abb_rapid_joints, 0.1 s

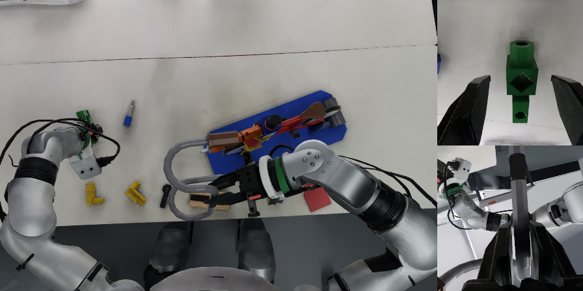R joints -96 -76 66 -19 -80 -33 -52, 183 13 265, -28 89 -37, -95 -19 25, 12. L joints -94 72 -118 31 39 -42 -17, 317 307 39, 28 11 -95, -35 94 1, 50. Camera 176 -7 862, 15 2 -99, 3 -100 -1
T_ROB_R: MoveAbsJ [-96.4,-75.5,65.8,-19.3,-79.6,-33.1,-51.6], vmax, fine, tool0;
T_ROB_R: g_MoveTo 12.0;
T_ROB_L: MoveAbsJ [-94.2,71.5,-117.9,30.7,38.6,-41.8,-17.1], vmax, fine, tool0;
T_ROB_L: g_MoveTo 50.0;

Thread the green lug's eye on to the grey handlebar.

T_ROB_R: g_MoveTo 0.0;
T_ROB_L: MoveAbsJ [-92.2,69.7,-118.0,33.2,39.3,-40.3,-15.0], vmax, fine, tool0;
T_ROB_L: g_MoveTo 50.1;
